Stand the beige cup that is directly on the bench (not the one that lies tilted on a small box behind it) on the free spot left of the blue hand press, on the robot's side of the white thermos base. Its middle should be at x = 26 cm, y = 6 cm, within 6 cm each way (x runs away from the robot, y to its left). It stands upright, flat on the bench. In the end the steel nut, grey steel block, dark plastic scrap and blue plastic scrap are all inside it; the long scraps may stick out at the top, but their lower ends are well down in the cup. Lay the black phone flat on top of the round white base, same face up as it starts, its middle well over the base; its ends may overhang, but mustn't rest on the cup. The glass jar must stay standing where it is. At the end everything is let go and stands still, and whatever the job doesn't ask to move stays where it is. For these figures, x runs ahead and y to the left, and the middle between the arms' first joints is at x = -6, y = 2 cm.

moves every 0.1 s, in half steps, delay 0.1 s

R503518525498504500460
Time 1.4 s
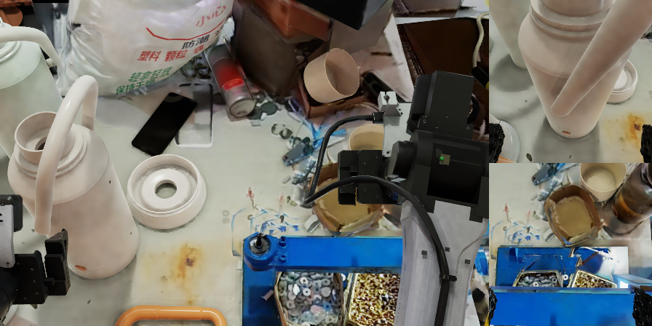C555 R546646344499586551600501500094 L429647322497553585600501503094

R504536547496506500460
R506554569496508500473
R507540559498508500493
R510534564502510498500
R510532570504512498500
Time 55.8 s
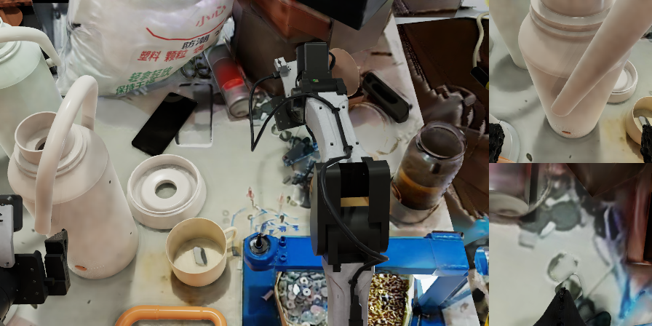C555 R520703423480581555594501533000 L429647322497553585600501503094

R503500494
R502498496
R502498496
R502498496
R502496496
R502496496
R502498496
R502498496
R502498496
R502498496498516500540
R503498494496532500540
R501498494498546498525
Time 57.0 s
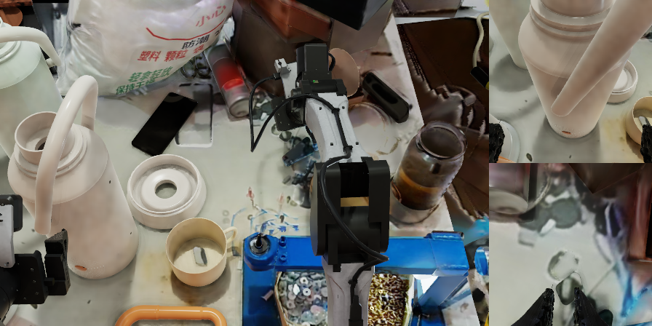C555 R521704422481582554595502531028 L429647322497553585600501503094

R500490498500554498500
R490482501504556497500
R491470509508558497500
R497472508508560497500
R501476508509560495500
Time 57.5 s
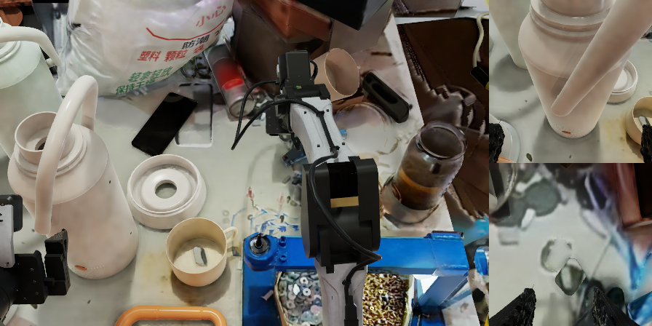C555 R521708420498585553600502501041 L429647322497553585600501503094

R503480508509562495500
R503490506507562495500
R502504500503560494500
R505512495501558494500
R505506493499546494500
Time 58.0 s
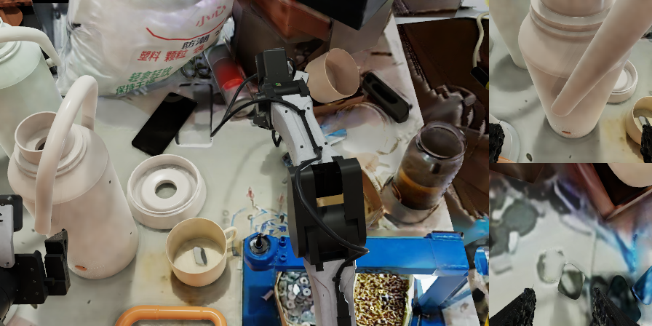C555 R520707422516583553595502468041 L429647322497553585600501503094

R505498493501532494500
R505490495501520494500
R502486496501512492500
R500486500503506492500
R498488500503504492500
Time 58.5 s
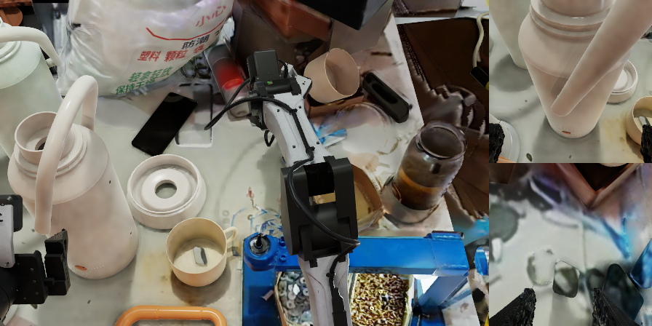C555 R521709421523584549589502454041 L429647322497553585600501503094

R496490500501504492500
R496490500501504492500
R496490500501502492500
R496490500503502492500
R496490500503502492500
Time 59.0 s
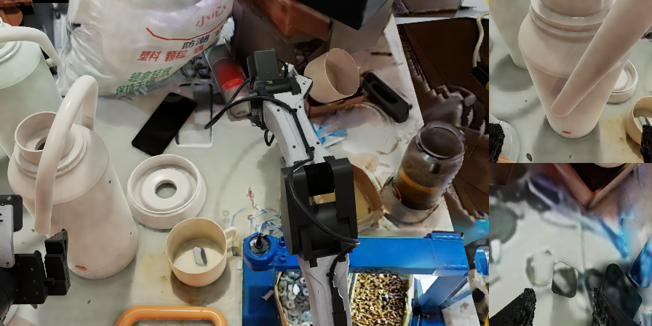C555 R521709421524584548588502453041 L429647322497553585600501503094

R496490500503502492500
R496490500503502492500
R496490500503502492500
R496490500503502492500
R496490500503502494500
R496492500
R500494502
R502494502
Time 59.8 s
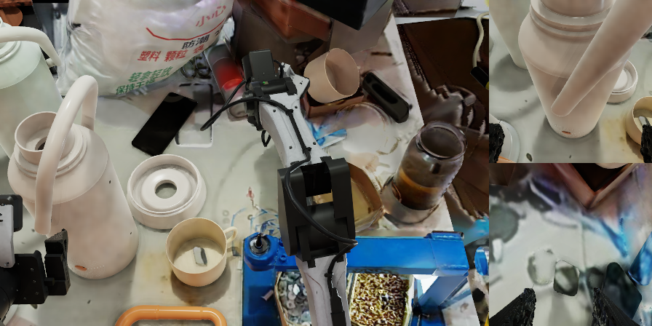C555 R521708421526583549588500453041 L429647322497553585600501503094

R502494502
R502494502
R502494502
R502494502
R500494502
R502494502
R500494502
R500494502
R501518506
R503536508500498500500
R503552512
R503550512
R503550512
